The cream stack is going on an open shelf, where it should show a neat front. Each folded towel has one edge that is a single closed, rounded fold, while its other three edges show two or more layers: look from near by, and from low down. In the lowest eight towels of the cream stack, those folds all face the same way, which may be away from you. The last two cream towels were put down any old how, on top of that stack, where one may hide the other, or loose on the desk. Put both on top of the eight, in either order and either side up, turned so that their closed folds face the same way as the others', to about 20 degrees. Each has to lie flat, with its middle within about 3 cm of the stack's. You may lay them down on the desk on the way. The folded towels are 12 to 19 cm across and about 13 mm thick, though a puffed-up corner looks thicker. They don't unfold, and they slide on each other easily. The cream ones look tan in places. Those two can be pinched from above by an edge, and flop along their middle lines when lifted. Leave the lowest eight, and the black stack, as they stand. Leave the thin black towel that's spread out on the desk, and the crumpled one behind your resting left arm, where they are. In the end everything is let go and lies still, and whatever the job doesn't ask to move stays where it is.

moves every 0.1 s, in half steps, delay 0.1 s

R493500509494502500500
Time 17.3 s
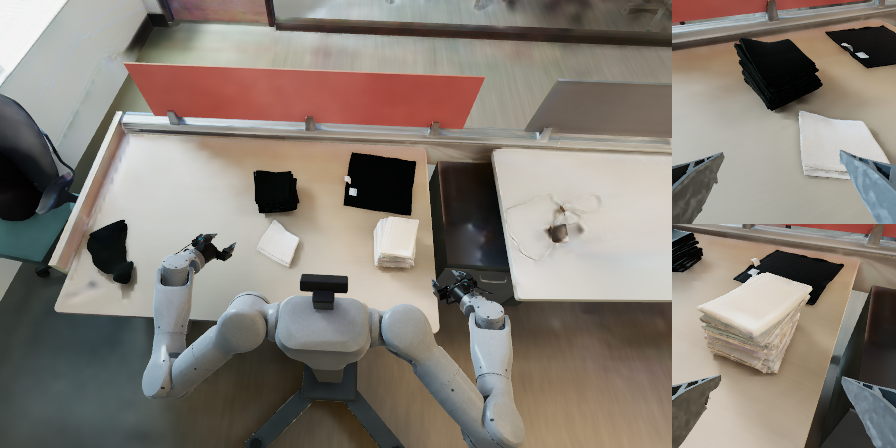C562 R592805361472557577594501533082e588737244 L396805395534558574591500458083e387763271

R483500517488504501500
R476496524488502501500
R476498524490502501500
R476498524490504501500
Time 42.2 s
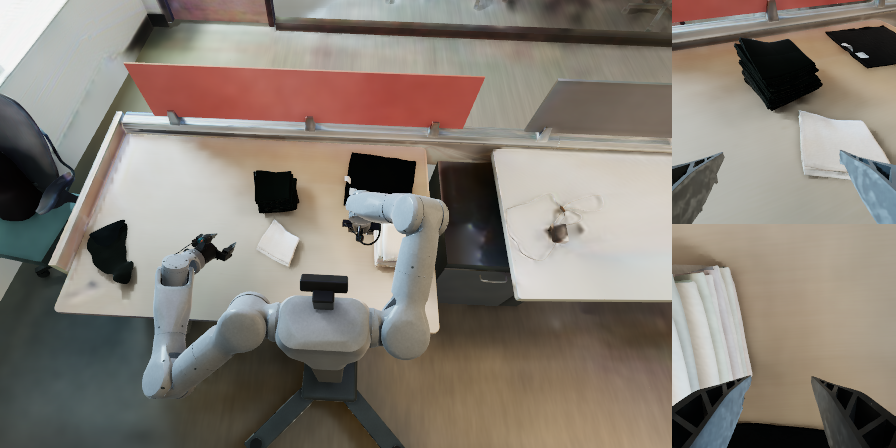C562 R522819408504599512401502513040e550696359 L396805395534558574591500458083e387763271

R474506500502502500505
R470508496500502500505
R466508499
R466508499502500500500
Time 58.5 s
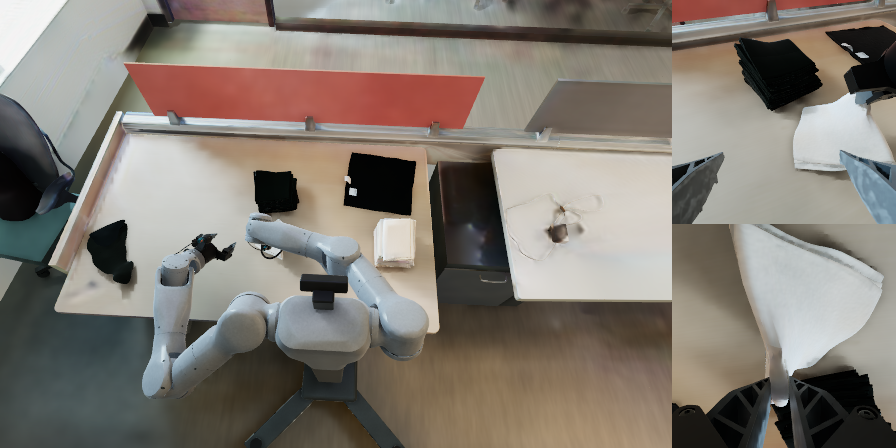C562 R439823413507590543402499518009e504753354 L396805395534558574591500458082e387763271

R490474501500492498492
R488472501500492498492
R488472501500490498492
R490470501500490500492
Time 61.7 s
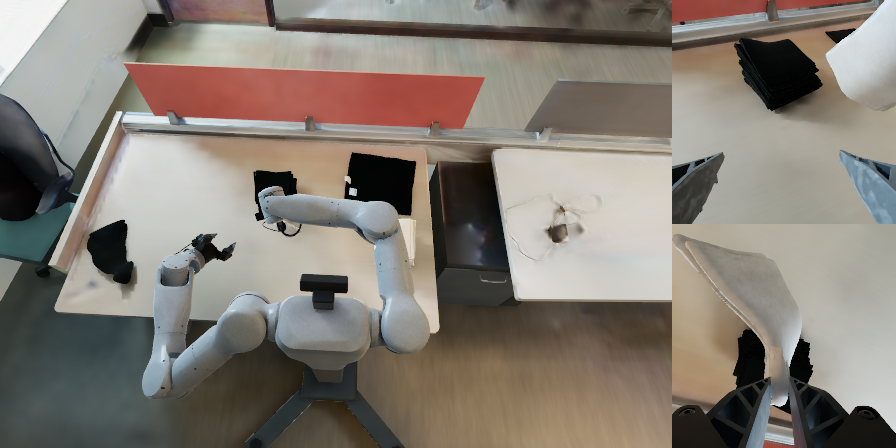C562 R444785411484590540407500463009e529721367 L396805395534558574591500458082e387763271

R532494495500492500492
R534496495500490500492
R534496497500490500492
R534496497500492500492
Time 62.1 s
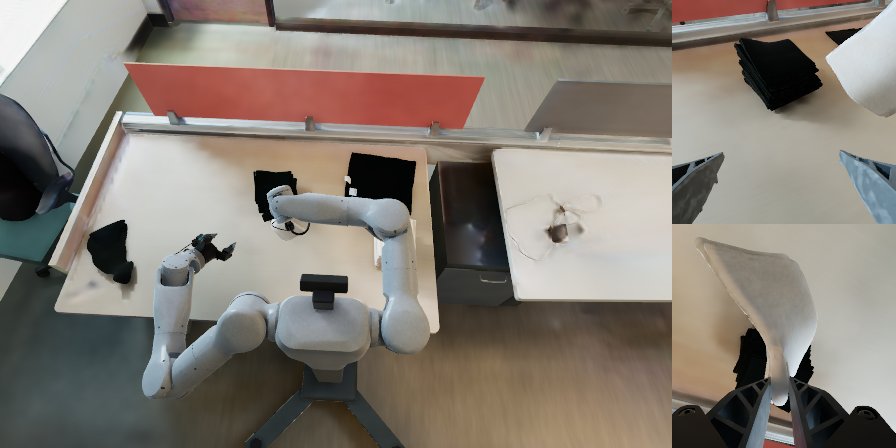C562 R449783410481590539410500457009e536718367 L396805395534558574591500458082e387763271

R532494497500492500492
R532496495500490500492
R530496496500492500492
R530496496500492500492
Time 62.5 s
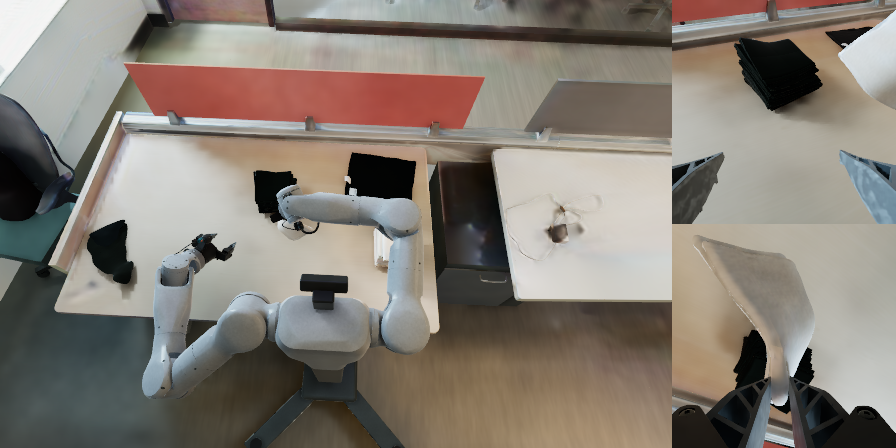C562 R455782410478590538413500451009e544717367 L396805395534558574591500458082e387763271

R530494496500490500492
R532494495500492500492
R530492496500492500492
R530494496500490500492
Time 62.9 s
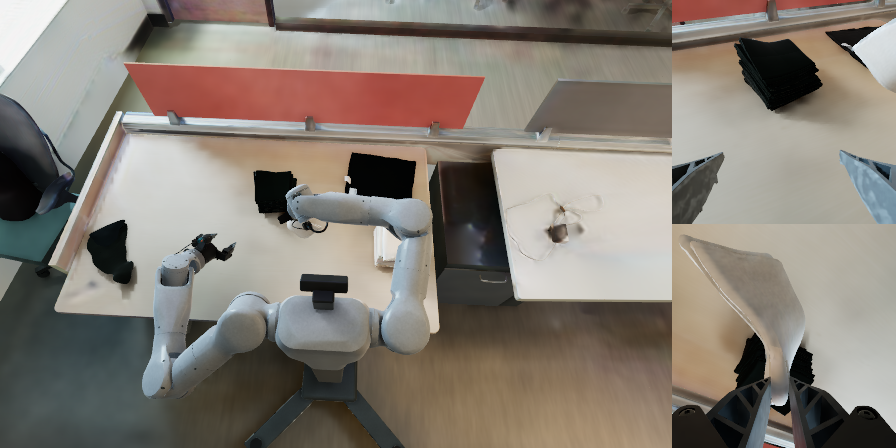C562 R460781409476590537416500446009e550717366 L396805395534558574591500458082e387763271

R532494495500490502492
R532494495498492502492
R528494496498492500492e531486490
R528494496500492500492e529484488
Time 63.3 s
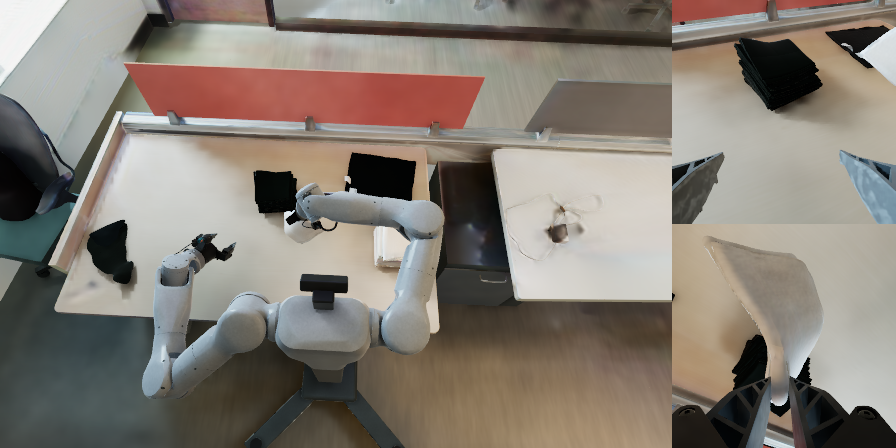C562 R466780407473590534421499439009e558716365 L396805395534558574591500458082e387763271

R532496495502492498492
R534498495500492500492
R532496495500490500492
R534496495500492500492
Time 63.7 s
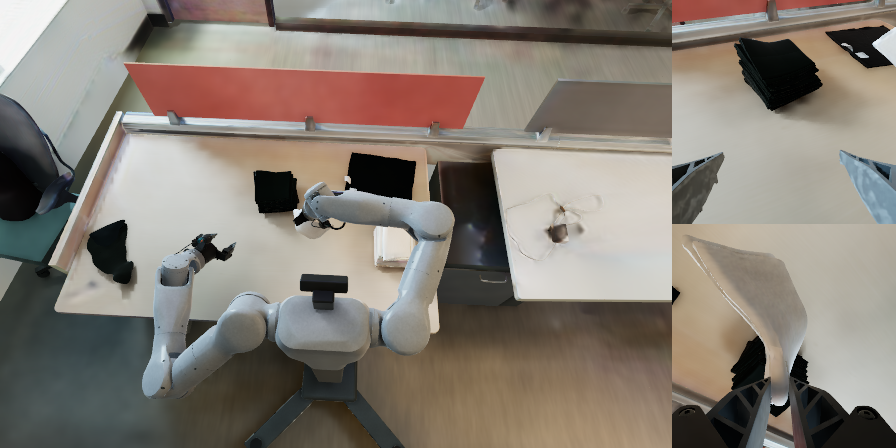C562 R472779407471590533425500433009e564714362 L396805395534558574591500458082e387763271

R532496493498492500492e531482484
R530496494498490500492e531478482
R532494497502492500492
R530496496500492500492
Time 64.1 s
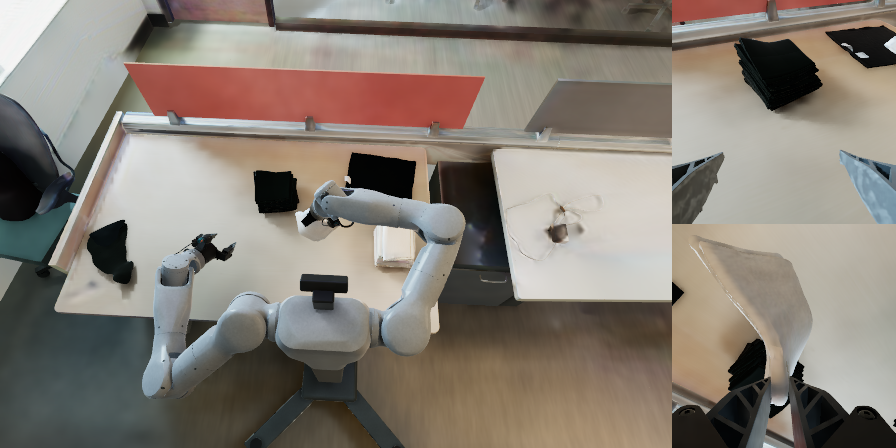C562 R477778406468590531430500428009e570712359 L396805395534558574591500458082e387763271

R532498493498492500492
R530496494498492500492e526478480
R529498492498492500492e524472476
R534494497502492500492
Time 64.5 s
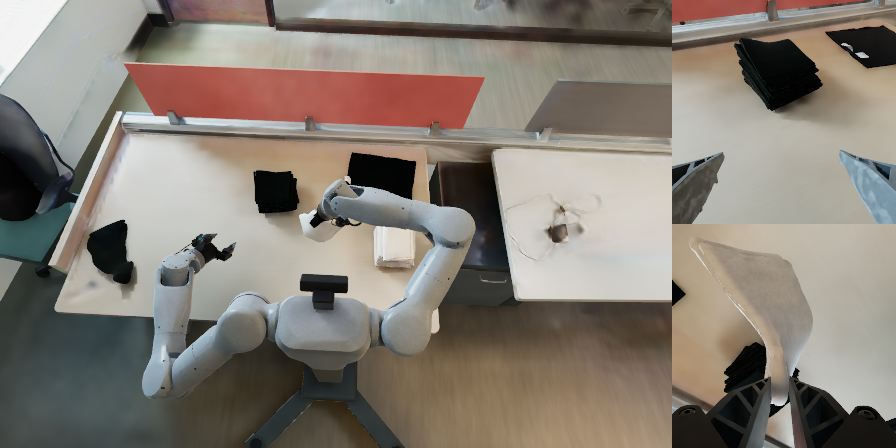C562 R483777404466590528436499424009e575711356 L396805395534558574591500458082e387763271

R534496495500492500492
R532496493498492500492e524482476
R525498492498492500492e518472476
R532494497502492500492
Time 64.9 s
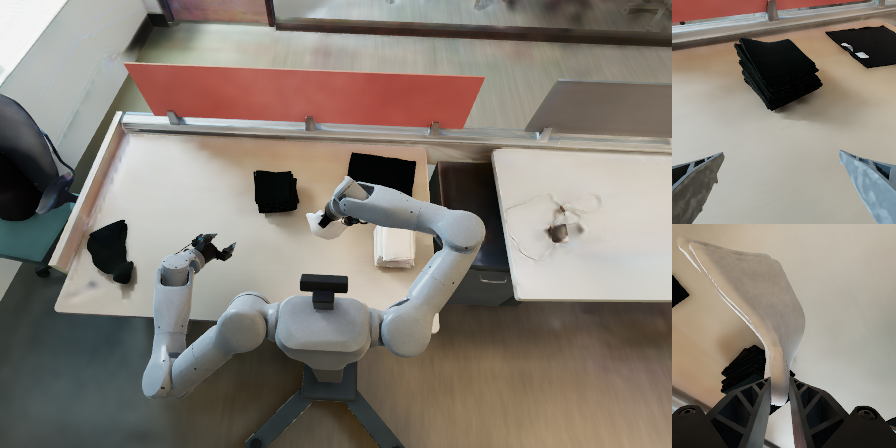C562 R488776403464590525441499419009e580709352 L396805395534558574591500458082e387763271

R532496495502492500492
R532498493498492500492e520482474
R527498492498490502492e516472475
R534494497502492500492
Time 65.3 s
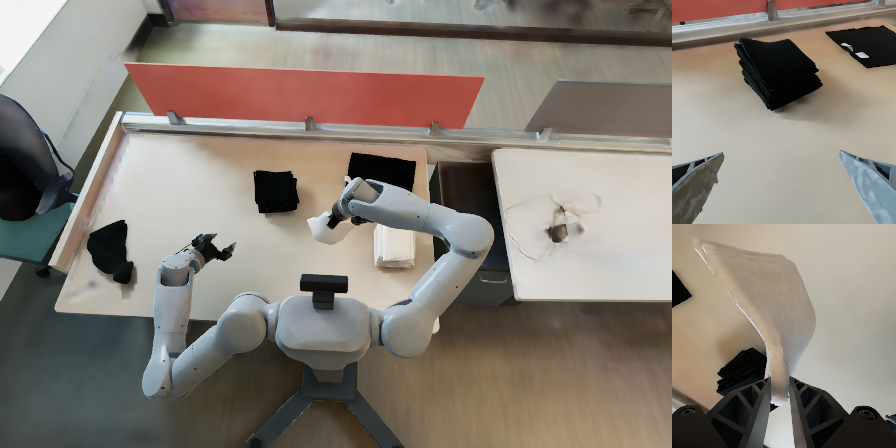C562 R494775402463590523447499415009e584706348 L396805395534558574591500458082e387763271

R532496493500492500492
R531498492498492500492
R528498494498492500492e508470475
R528498494500492500492e504460474
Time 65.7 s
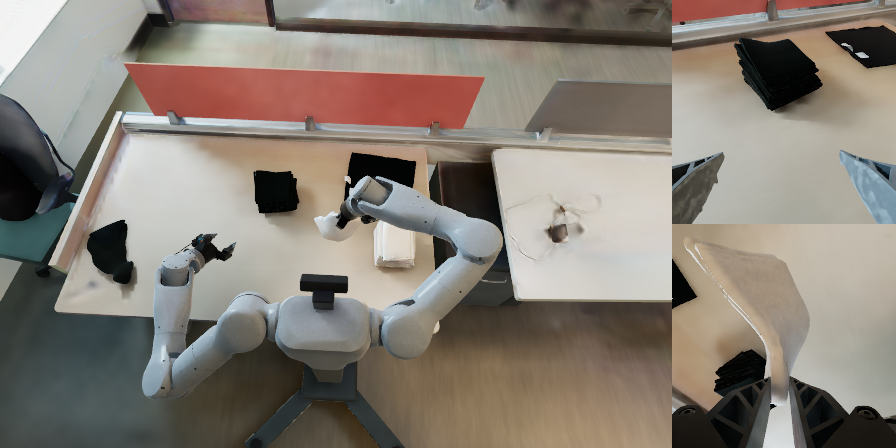C562 R499774401462590521452500412009e587705344 L396805395534558574591500458082e387763271

R534496497502492498492
R532496493500492500492
R530498494500492502492e508480475
R530498494500490502492e504474476
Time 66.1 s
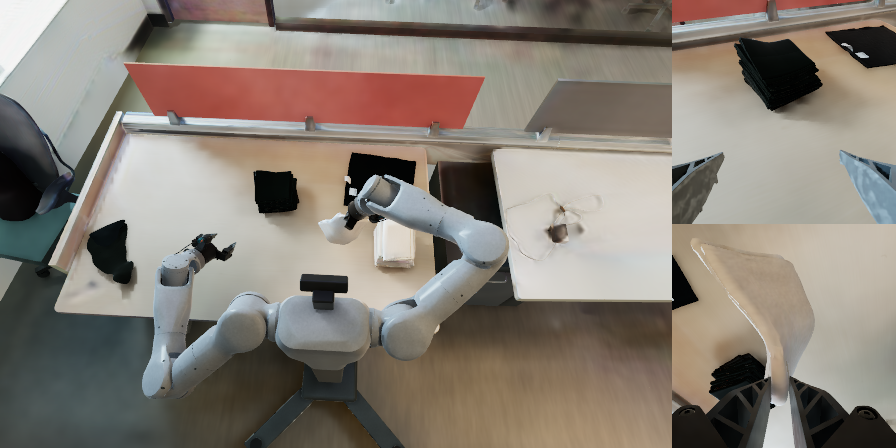C562 R505774400461590518458500409009e589700340 L396805395534558574591500458082e387763271

R534498495500490498492
R530496496500492500492
R526498498500494500492
R528498496500494500492e505488482
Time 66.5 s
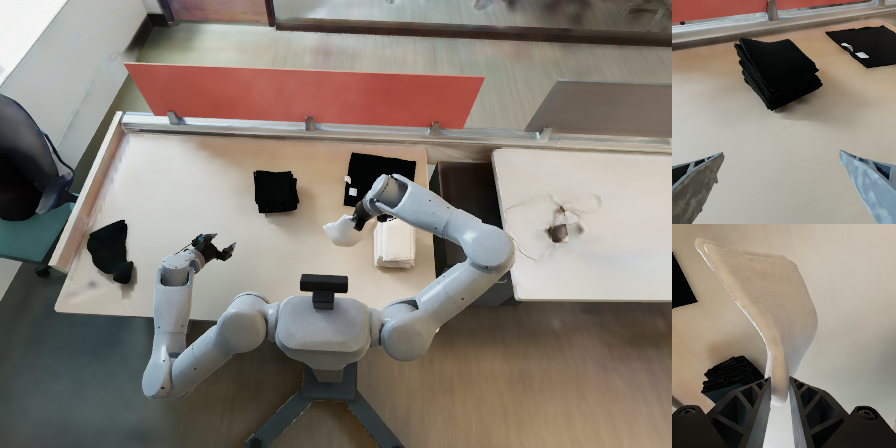C562 R511773399459590515466500406009e590697335 L396805395534558574591500458082e387763271

R530498496500492502492e504486480
R532498497500492500492
R532498497500492500492
R530500496500490502492
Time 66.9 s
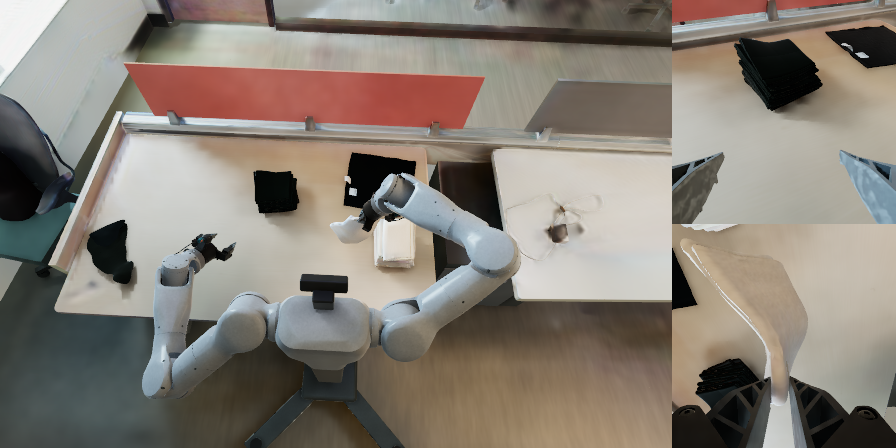C562 R517773398458590512473500404009e592695332 L396805395534558574591500458082e387763271

R530500496500492502492
R530500496500492500492
R528498496500492500492
R528500496498494502492
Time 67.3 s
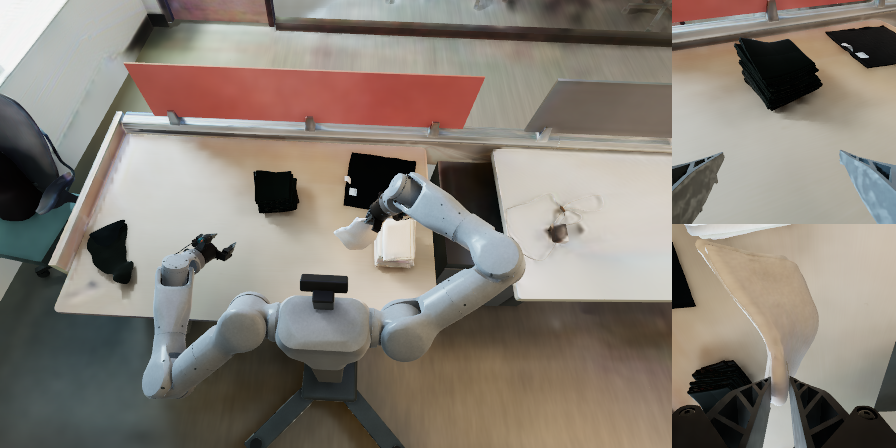C562 R523773397458590509480500402009e594696329 L396805395534558574591500458082e387763271

R528500496498492502492
R530500496500492500492
R530500496500492500492
R530502494500492502492
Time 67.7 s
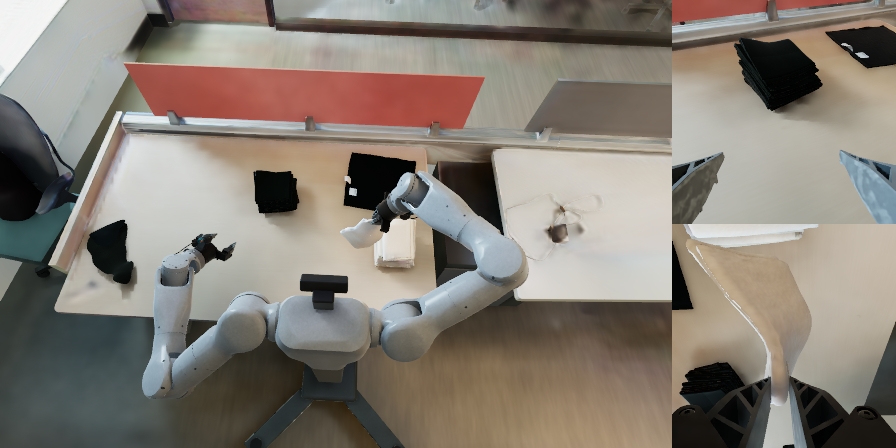C562 R528773396457590506486500401009e596696327 L396805395534558574591500458082e387763271

R532502495500492502492
R530500496500492502492
R526500496500492500492
R528502494498492500492
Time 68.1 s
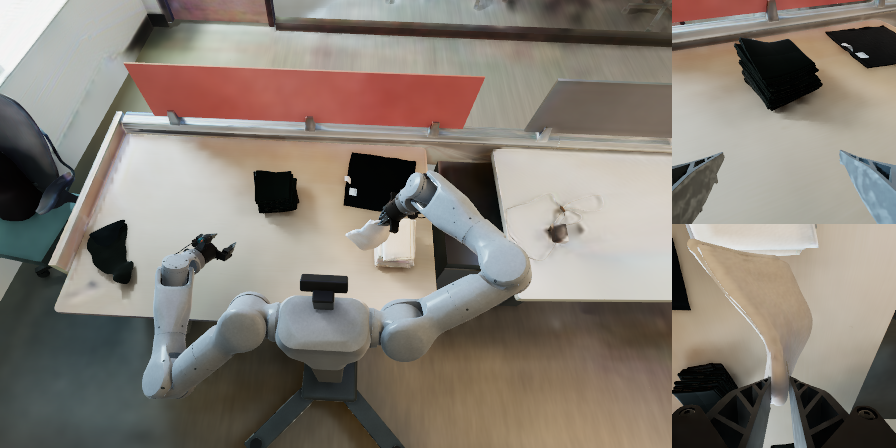C562 R534773395457590503493500400009e598697325 L396805395534558574591500458082e387763271

R530502494498492502492
R530502496500492502492
R530502496500490500492
R530502494500490500492
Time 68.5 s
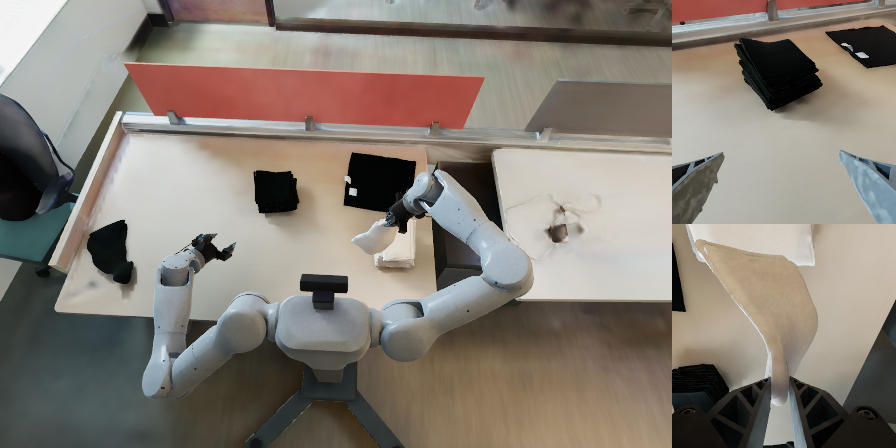C562 R540773394456590500500500400009e599699323 L396805395534558574591500458082e387763271

R530502496500492500492
R530502494500492502492
R528500494500492502492
R526502496498494500492e500496496
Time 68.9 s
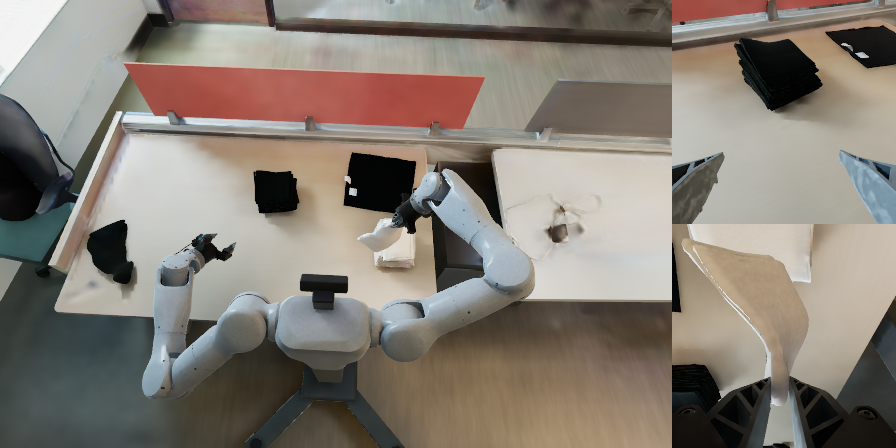C562 R546773392457590497508500400009e600699322 L396805395534558574591500458082e387763271

R522502496498494500492e498492498
R520502494500494500492
R518500497500494500492
R518500497
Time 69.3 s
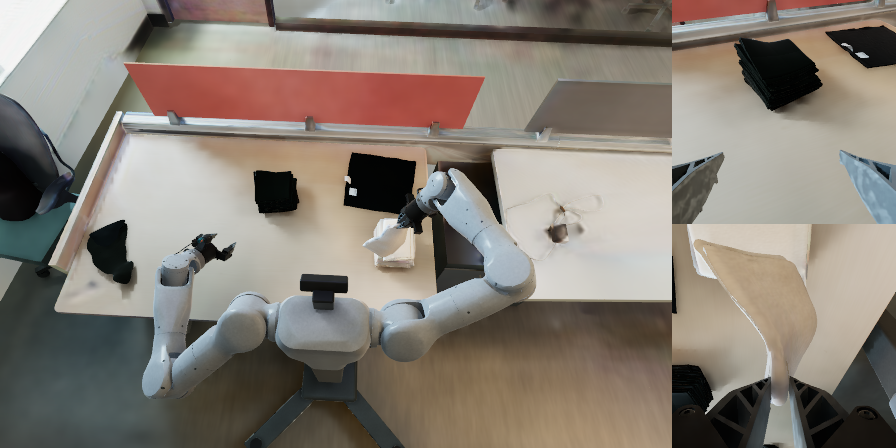C562 R550773392457590495513500401009e600699321 L396805395534558574591500458082e387763271

R516502497500496500492
R514504495500496502492
R512502497498496502492e494488500
R512502497e492484501
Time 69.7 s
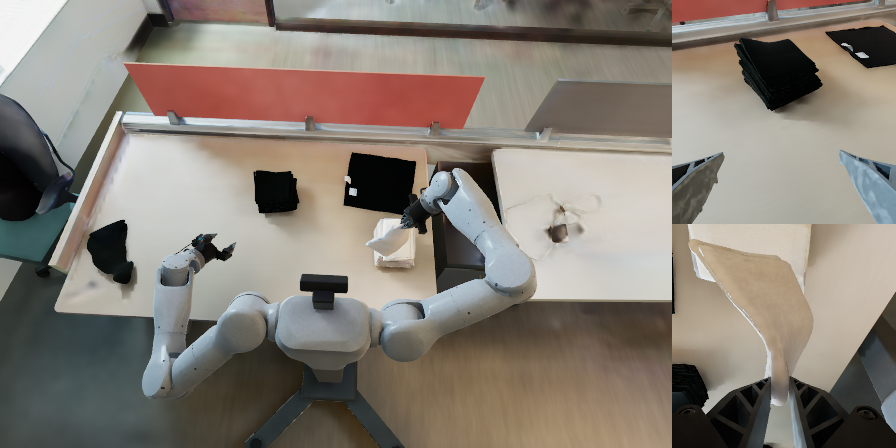C562 R553773391456590493516500401009e600699321 L396805395534558574591500458082e387763271

R512502497500498498492
R510500497500496500492
R510500497
R510502497500498500492
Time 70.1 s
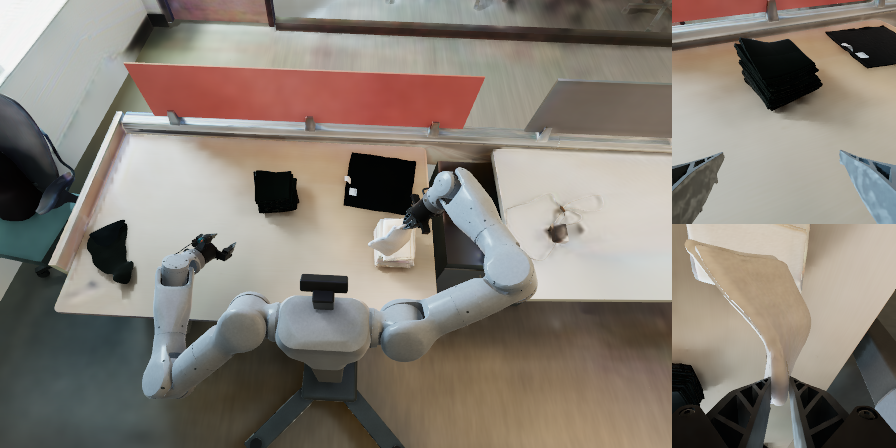C562 R555773391457590492518500402009e599698321 L396805395534558574591500458082e387763271

R510504495500496500492e494488500
R510504495e490484503
R510502497500498500492
R510500497500496500492
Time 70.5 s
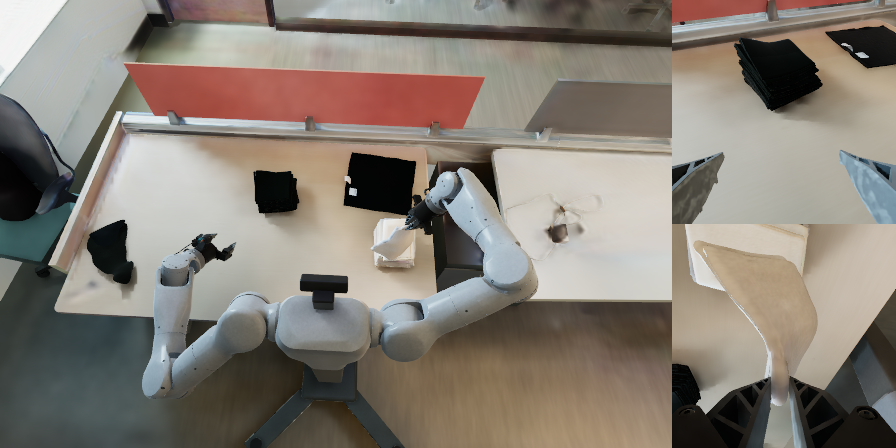C562 R557773390457590491520500402009e598696321 L396805395534558574591500458082e387763271

R510500497
R510502497
R506502498e492490505
Re492490505
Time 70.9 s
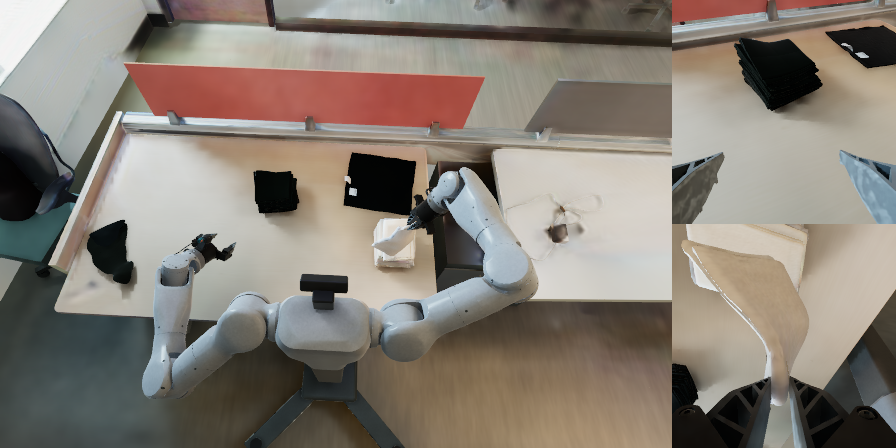C562 R558773390457590491522500402009e598696321 L396805395534558574591500458082e387763271

hold
hold
hold
hold
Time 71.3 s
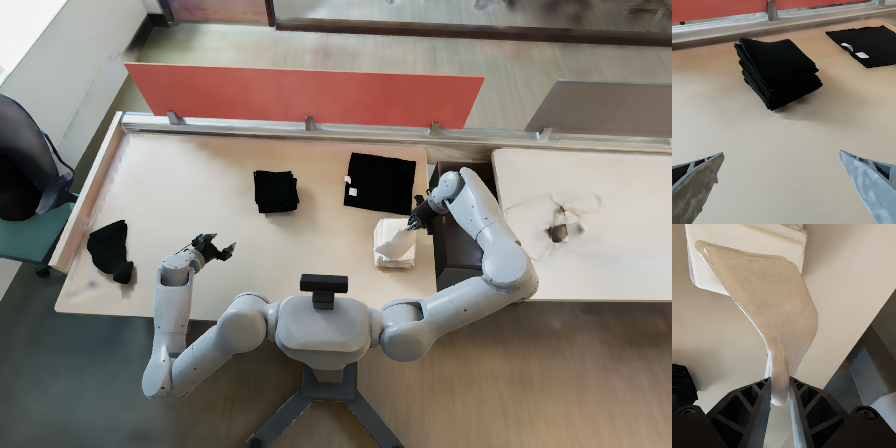C562 R559773390458590491522500402009e598695321 L396805395534558574591500458082e387763271

hold
hold
hold
hold
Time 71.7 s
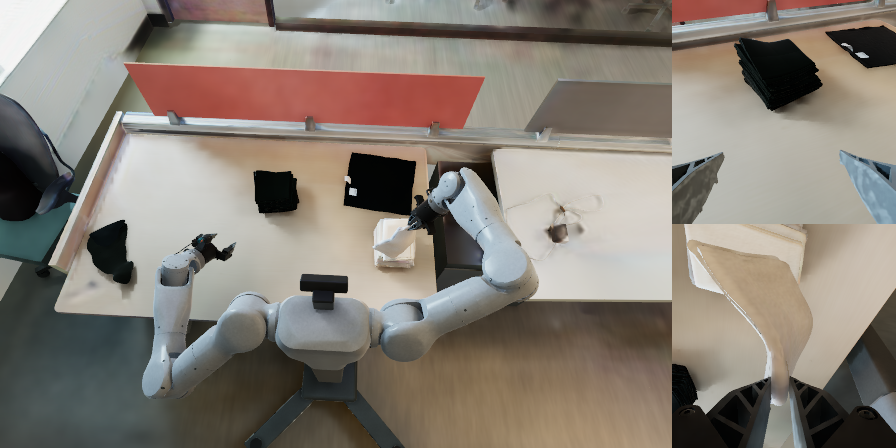C562 R559773390457590491522500402009e598695321 L396805395534558574591500458082e387763271

hold
hold
hold
hold
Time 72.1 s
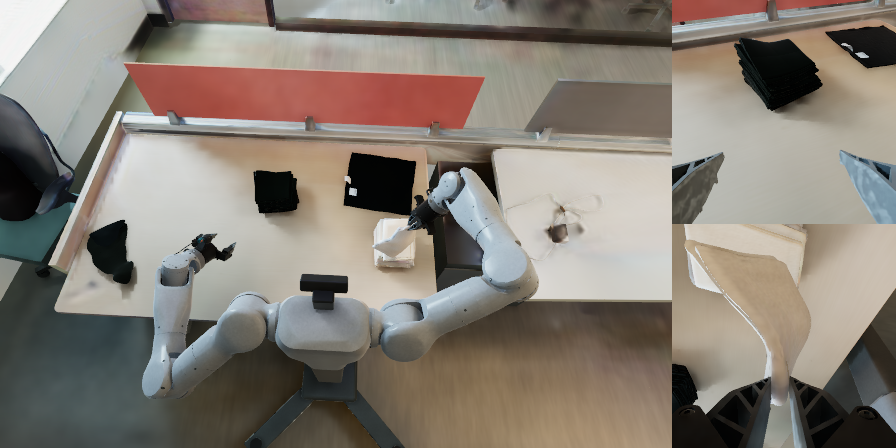C562 R559773390457590491522500402009e598695321 L396805395534558574591500458082e387763271

hold
hold
hold
hold
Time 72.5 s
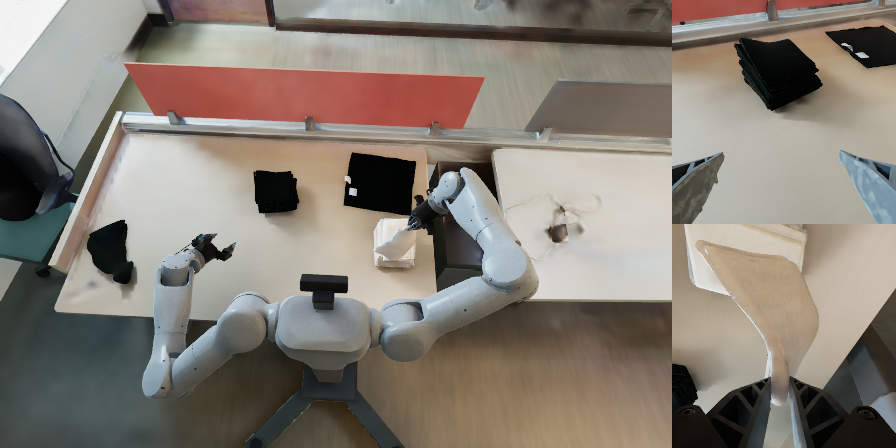C562 R559773390457590491522500402009e598695321 L396805395534558574591500458082e387763271

hold
hold
hold
hold
